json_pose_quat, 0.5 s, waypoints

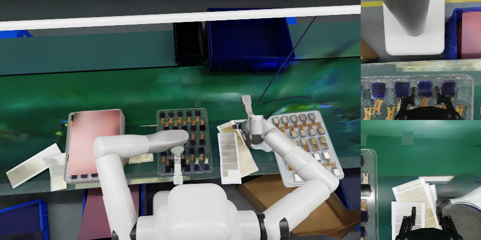R 472 -287 102, 34 1 -94, 1 -100 -1, 43. L 287 53 22, -25 0 -97, -1 100 0, 41. Camera 48 57 1271, 38 -2 -93, -5 -100 0
{"right": {"position": [0.472, -0.287, 0.102], "rotation": [0.004, -0.985, -0.003, -0.174], "gripper": 0.043}, "left": {"position": [0.287, 0.053, 0.022], "rotation": [0.128, 0.006, -0.992, -0.001], "gripper": 0.041}}

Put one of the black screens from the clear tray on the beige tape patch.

{"right": {"position": [0.472, -0.287, 0.101], "rotation": [0.004, -0.985, -0.002, -0.174], "gripper": 0.042}, "left": {"position": [0.286, 0.053, 0.016], "rotation": [0.129, 0.005, -0.992, -0.001], "gripper": 0.042}}
